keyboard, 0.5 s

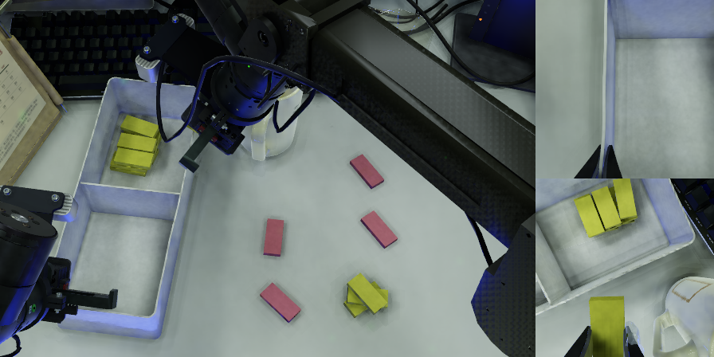R -33 577 406, -33 92 22, 52 -2 86, 19. L -196 651 264, 7 83 56, 99 0 -13, 2. Camera 711, 4 86 51, 100 -4 0

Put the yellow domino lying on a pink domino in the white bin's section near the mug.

R> a56 f24 w17 i2 q5 j2 x11 L> x2
